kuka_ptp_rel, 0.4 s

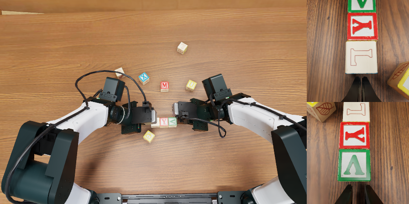R joints 19 102 47 -20 -38 -67, 269 -51 23, 1 65 -76, 100 0 1, 11. L joints -15 101 45 -22 38 70, 263 70 21, 0 -64 -77, -100 -1 0, 1. Camera 68 36 788, 33 1 -94, -2 -100 -2

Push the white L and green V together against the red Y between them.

R: GRIP(10.4)
L: PTP_REL {A1 -0.05, A2 0.00, A3 0.03, A4 0.10, A5 -0.01, A6 -0.02}
L: GRIP(0.6)
